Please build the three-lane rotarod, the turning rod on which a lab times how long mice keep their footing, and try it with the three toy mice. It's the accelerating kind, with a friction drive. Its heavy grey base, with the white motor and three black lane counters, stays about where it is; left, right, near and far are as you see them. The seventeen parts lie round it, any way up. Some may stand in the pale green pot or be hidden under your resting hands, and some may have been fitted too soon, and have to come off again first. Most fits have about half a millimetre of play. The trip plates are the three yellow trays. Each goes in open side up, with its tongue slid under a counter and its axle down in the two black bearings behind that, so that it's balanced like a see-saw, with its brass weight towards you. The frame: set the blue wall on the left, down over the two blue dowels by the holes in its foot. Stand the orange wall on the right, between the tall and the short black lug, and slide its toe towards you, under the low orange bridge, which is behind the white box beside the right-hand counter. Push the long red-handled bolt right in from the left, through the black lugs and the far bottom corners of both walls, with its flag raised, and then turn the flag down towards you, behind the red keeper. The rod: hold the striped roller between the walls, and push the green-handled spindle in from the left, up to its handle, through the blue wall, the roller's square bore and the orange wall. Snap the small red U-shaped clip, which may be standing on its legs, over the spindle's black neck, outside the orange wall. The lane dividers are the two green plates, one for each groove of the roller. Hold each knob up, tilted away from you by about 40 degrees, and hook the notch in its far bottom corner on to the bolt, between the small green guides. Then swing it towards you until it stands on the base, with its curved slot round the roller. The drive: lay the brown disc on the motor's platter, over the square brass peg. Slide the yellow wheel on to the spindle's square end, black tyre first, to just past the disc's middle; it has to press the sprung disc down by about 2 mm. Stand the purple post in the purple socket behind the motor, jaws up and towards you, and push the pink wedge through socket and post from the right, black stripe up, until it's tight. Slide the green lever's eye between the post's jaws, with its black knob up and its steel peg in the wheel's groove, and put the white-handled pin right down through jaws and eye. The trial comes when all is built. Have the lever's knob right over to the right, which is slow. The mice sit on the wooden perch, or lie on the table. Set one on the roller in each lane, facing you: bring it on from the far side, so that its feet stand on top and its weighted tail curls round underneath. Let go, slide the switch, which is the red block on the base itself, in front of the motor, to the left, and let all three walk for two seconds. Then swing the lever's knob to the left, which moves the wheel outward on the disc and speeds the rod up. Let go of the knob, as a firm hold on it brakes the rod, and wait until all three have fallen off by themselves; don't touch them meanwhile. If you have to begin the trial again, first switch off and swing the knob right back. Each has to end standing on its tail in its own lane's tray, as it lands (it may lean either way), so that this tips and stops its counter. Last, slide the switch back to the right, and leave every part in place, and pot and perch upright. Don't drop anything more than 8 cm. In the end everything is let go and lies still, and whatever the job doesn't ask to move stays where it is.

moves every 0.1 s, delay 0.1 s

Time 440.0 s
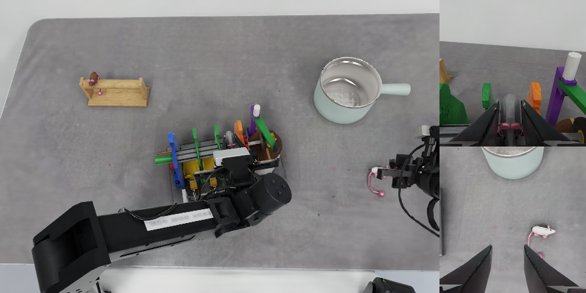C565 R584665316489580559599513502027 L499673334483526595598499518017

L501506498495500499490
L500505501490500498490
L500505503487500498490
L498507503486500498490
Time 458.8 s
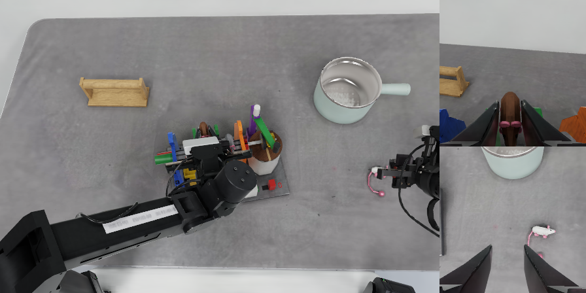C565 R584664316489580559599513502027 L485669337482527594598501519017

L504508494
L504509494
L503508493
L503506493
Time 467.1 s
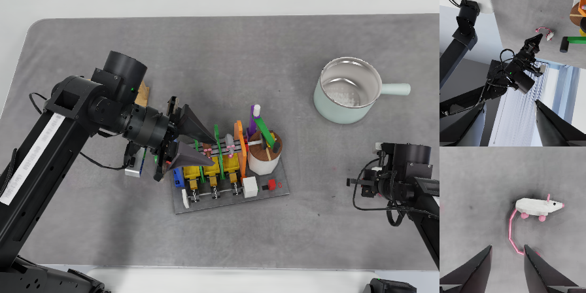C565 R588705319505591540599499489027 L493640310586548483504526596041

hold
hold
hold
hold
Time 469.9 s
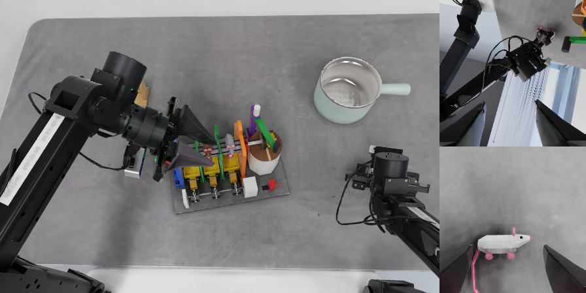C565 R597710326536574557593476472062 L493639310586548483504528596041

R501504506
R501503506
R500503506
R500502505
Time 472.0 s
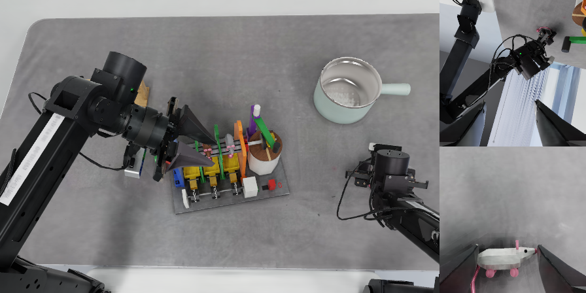C565 R598712329534575557594477474051 L493639310586548483504528596041

R501486501
R501486501
R501487500
R501491501
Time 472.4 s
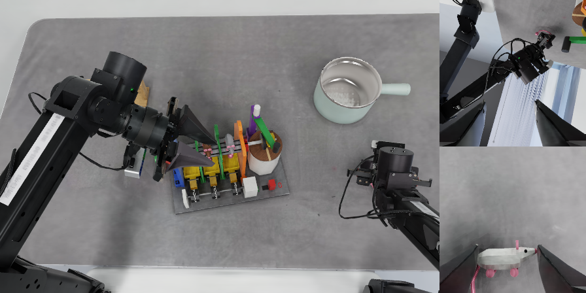C565 R598708329534575557594477474051 L493639310586548483504528596041

R501495501
R501497501
R501496502
R501496502
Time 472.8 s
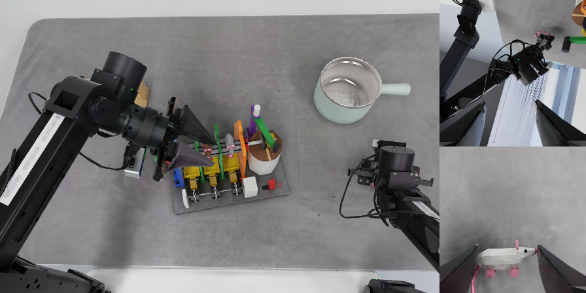C565 R598707329534575557594477474051 L493639310586548483504528596041

R501496502
R501497501
R501498501
hold
hold
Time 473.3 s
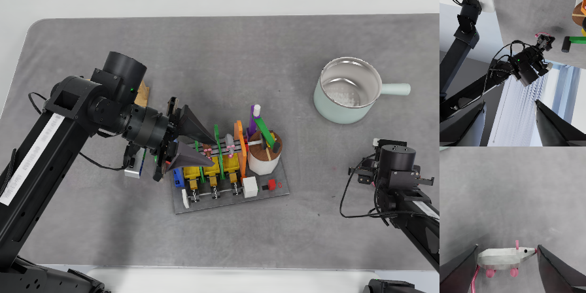C565 R598706329534574557594477474051 L493639310586548483504528596041

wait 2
R486490497503494496500
R471480493507489493500
R462475490509485491500
R462476489509485491500
R463475489509485490500
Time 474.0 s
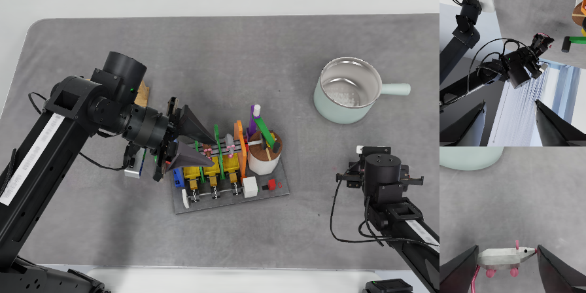C565 R586698328530565570595471486051 L493639310586548483504528596041

R462475489509485489500
R462475489509485489500
R463475488509486489500
R463474489509486489500
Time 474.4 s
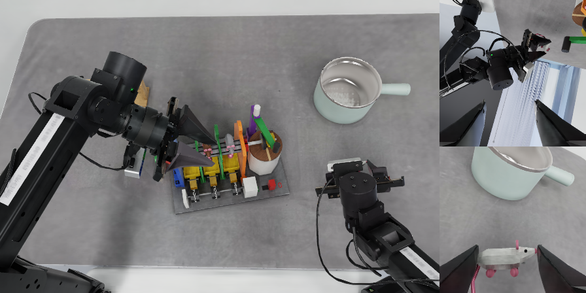C565 R571688324521552583592460501051 L493639310586548483504528596041

R463474489509486489500
R463473490510486489500
R462471490511485490500
R461469491511485490500
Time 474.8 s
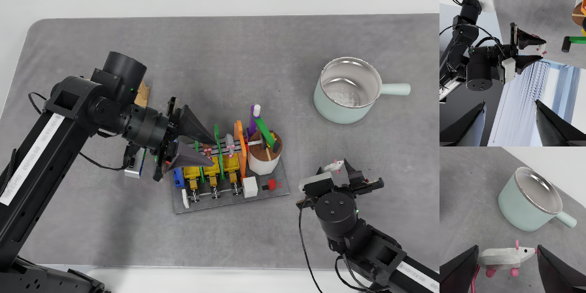C565 R555678320509539592584447514051 L493639310586548483504528596041

R460468491511485491500
R460469491511485491500
R461470491511485491500
R460469491512485490500
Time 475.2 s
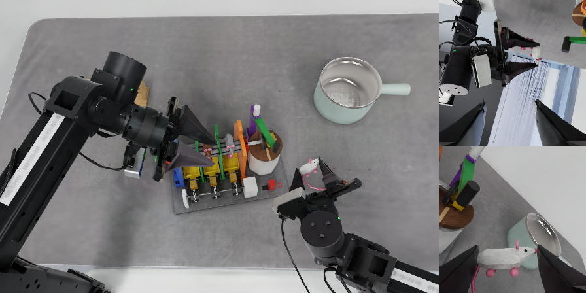C565 R540667316493527596572435523051 L493639310586548483504528596041

R459468491512485490500
R459468491511485491500
R459468490511484491500
R457469490511483491500
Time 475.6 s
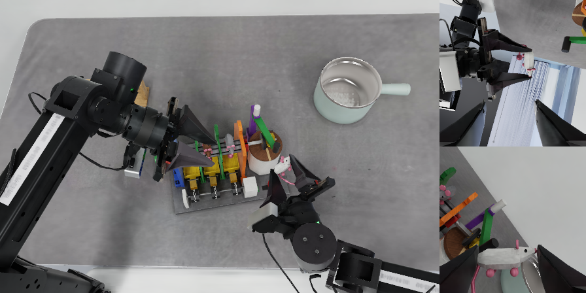C565 R525657313477515596557422526051 L493639310586548483504528596041

R456470489511483490500
R458471489511483491500
R460473489510484492500
R475483493506490495500
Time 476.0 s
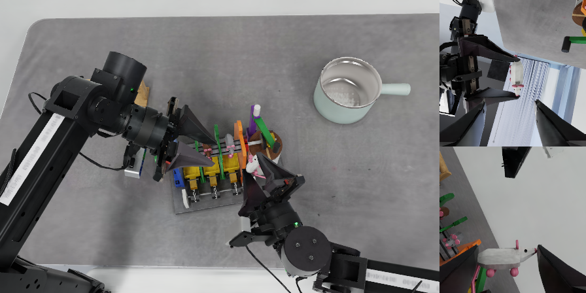C565 R509646309460507591542413525051 L493639310586548483504528596041

R489493497503495498500
R497499499
R498499500
hold
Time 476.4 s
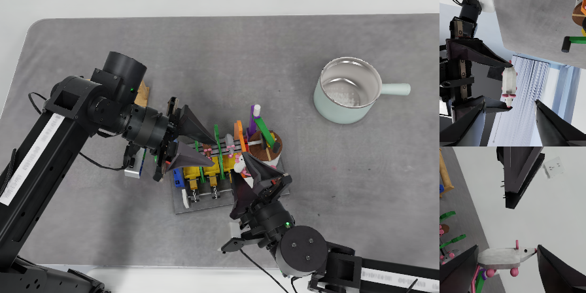C565 R505643308455505589537410524051 L493639310586548483504528596041

hold
L507504499501500500490
L513507497501500499490
L518509496502500499494
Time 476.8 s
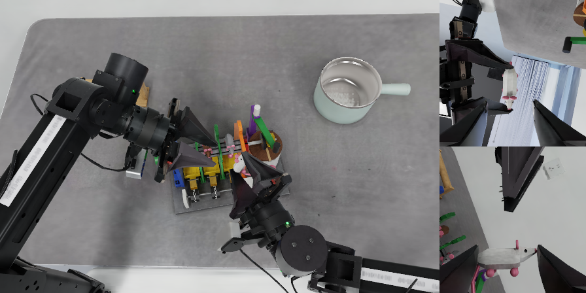C565 R505643308454505589538411524051 L495640309586548482504528596035

L517508498
L512505500
L510505501
L510505500
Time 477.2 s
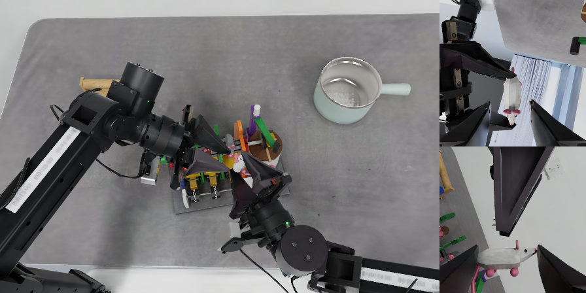C565 R505643308454505589538411524051 L500643308586547483505527596031

L510505500
L506503501
L505503501
L506503500
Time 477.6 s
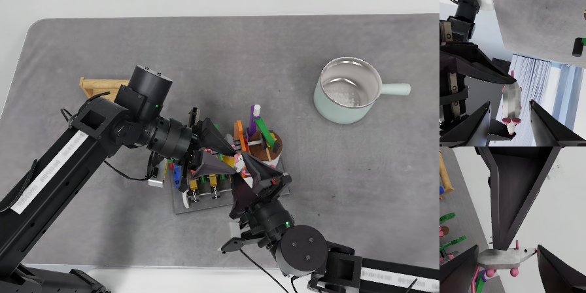C565 R505643308454505589538411524051 L503645307586547483505527596031

L506503500
L505503500
L505503500
L505502500
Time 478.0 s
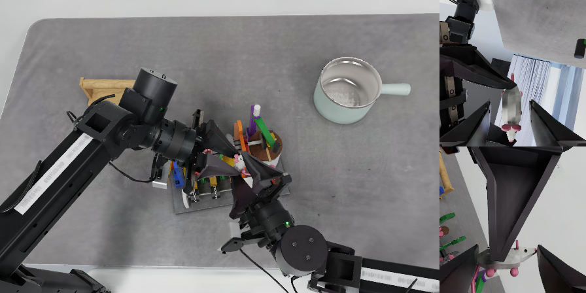C565 R505643308454505589538411524051 L504646307586547483505527596031

L504501501
L502501501
L501501501
L501501501501500500469
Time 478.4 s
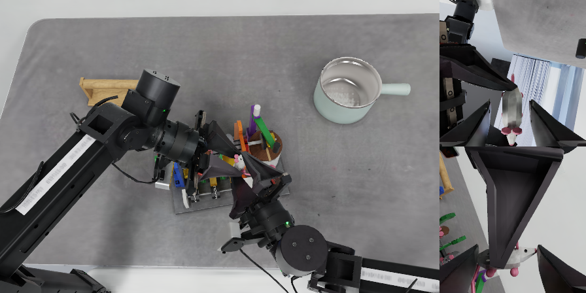C565 R505643308454505589538411524051 L505646307586547483505527596031

L501501501501500500469
L501500500501500499483
L501500500501500499484
L501500500501500500484
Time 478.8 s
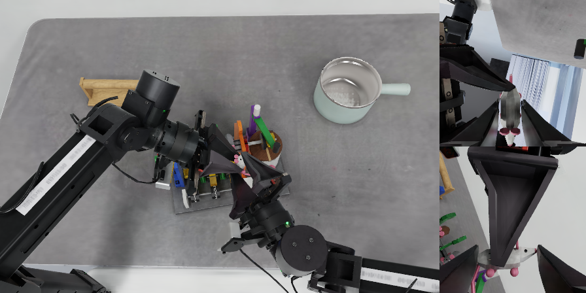C565 R505643308454505589537411524051 L505646307587547484504526597017

L501499500500500500484
hold
hold
hold
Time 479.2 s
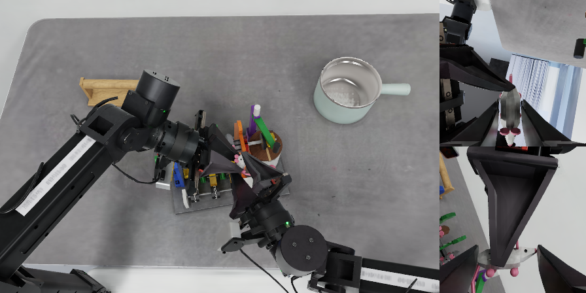C565 R505643308454505589538411524051 L505646307587547484504525597017

hold
R500500500500500500520
R500500500500500500520
R500500499500500500514
hold
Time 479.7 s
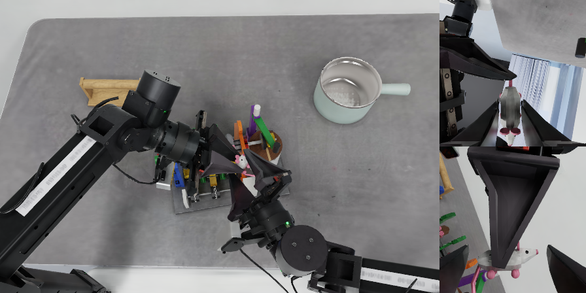C565 R505643308454505589538411524069 L506646307587547484504526597017

hold
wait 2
R505499490 L498504505508501503490
R510499480 L497508508515502507490
R514500475 L496512511520503510490
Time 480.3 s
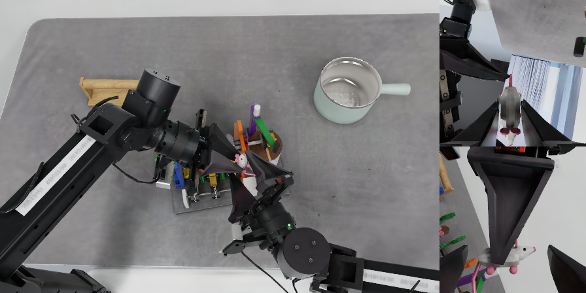C565 R506642306454504589539411524070 L505646308586549485504522598017

R515503476 L496513511521505511490
R520506475495501501500 L495512510519505511490
R525509473490502505500 L494511510518505510490
R521509480490502505500 L495509507514504508490
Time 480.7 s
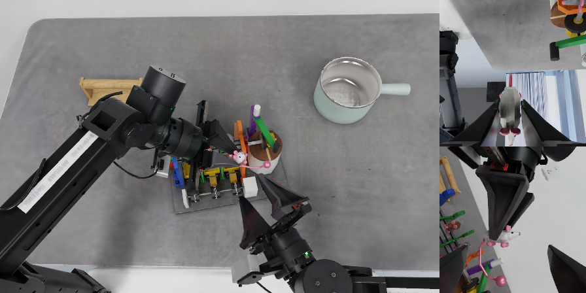C565 R511642295452506588541413528070 L504650311579561494508499600017

R522517485488503505463 L494508508514504509490
R525522485486503508463 L493508509515505510490
R522519488489503507475 L494507508513505508490
R520524494488504507494 L493507508513505509490
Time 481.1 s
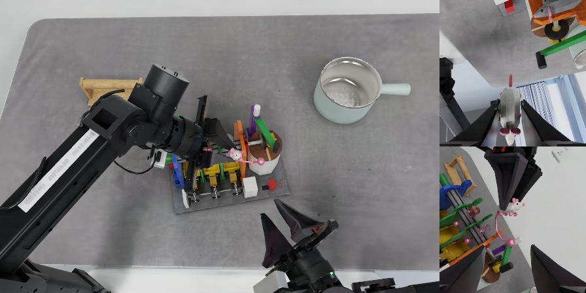C565 R519647288452514587549423540036 L502652314572569500514484598017

R521530498486504509500 L492507509515506511490
R517525499489504507500 L494505507513505509490
R514527502488504508500 L492506508513506510490
R514533506486505509500 L490506510515507512490
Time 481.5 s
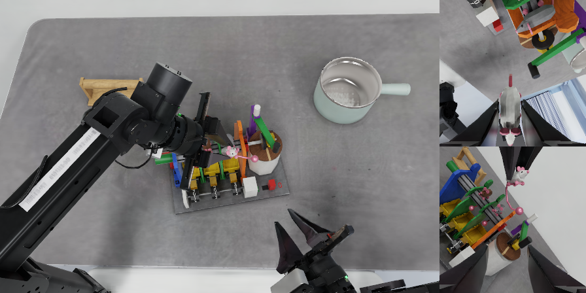C565 R525656287454522586559435549033 L500654317566575506523472593017

R510525505489503506500 L492505508512505510490
R508525506489503507500 L491505508512506511490
R508529510486505509500 L490504509514508513490
R508535513483507510500 L487504512516509515490
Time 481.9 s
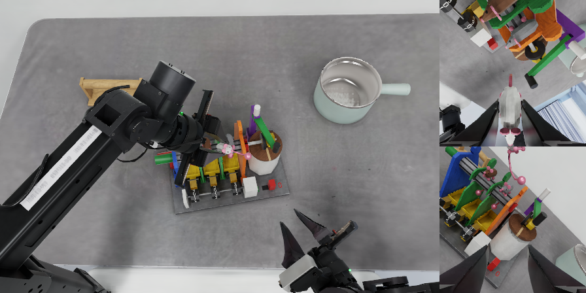C565 R529666290456531584567450554033 L497655319558581513533463587017

R505534514483507511500 L486504512516509516490
R503532514483507512500 L485503512516510517490
R501530515483507512500 L484502512516510518490
R500529515483508512500 L484501512515511518490
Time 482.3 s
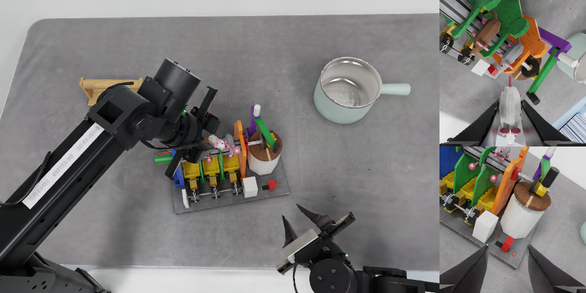C565 R532679296460543581579471555033 L493655323545587522550455574017

R499529515484508511500 L483501512514511518490
R497527516484509511500 L483500511514511519490
R496526517485509511500 L483498511513511519490
R495524517485510512500 L483497511513511520490
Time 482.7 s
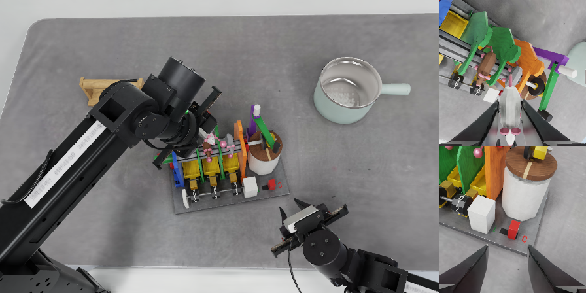C565 R533690302463555575588493548033 L488655327531590531568456559017

R495523517485510511500 L482497511512511520490
R493521518485511511500 L482496511512511520490
R491518520486511511500 L481495511511511521490
R488514521487512511500 L481494511510510521490
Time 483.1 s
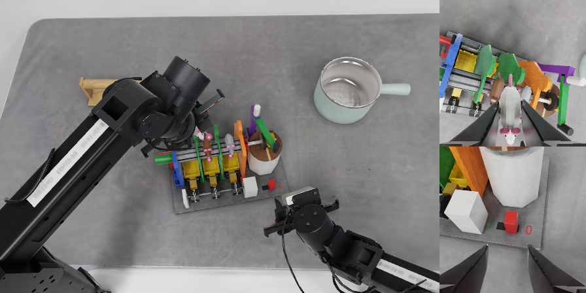C565 R531700308466565568593513534033 L483653330517590540583465544017

R486510521487513511500 L481495511509510522490
R490505513492508507500 L481501509506511522490
R497502505496503503500 L481506508504511523490
L487513504500509518490
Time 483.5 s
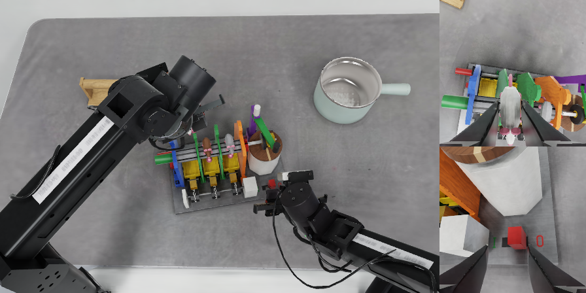C565 R527703314467570563594528519033 L477652333502589546594483530017

L492516502498507512490
R501501500 L495516500496505508490
R501501500 L497513501497504506490
L497511500498503505490
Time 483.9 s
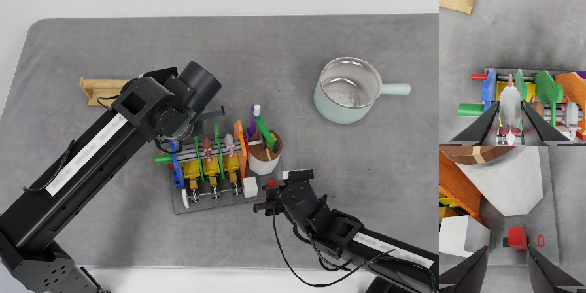C565 R527703314466571562594528518033 L475658333494590542597496522017

L497509500498502504490
L498505502500502503490
L498506502
L498507502
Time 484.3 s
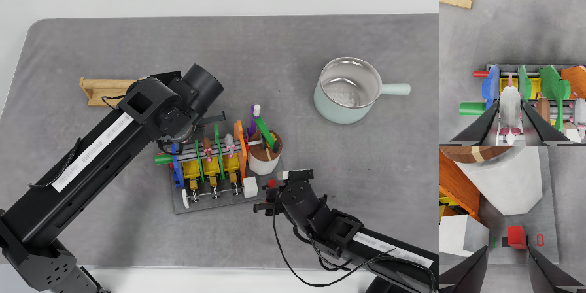C565 R527703314467571562594528518033 L475661333493592539598499520017

L498506502
L498502503
L498500503
L497498503
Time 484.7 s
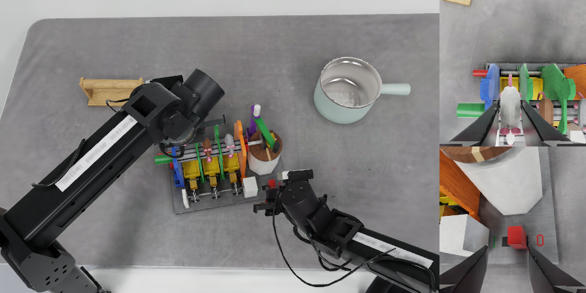C565 R527703314467571562594528519033 L475664333492592539598500520016

L497498502
L497498502
L497498502
L498498502
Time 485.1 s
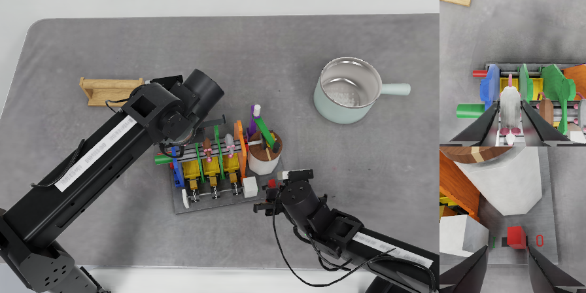C565 R527703314467571562594528518033 L475664333493592539598500519016

L498499502
hold
hold
hold
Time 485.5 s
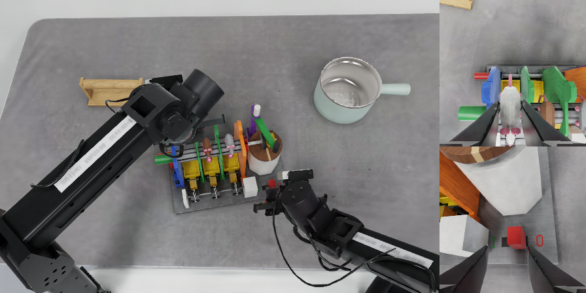C565 R527703314467571562594528518033 L474663333492591540598500519016

hold
L500503500
L500507501
L499510502
L499510503
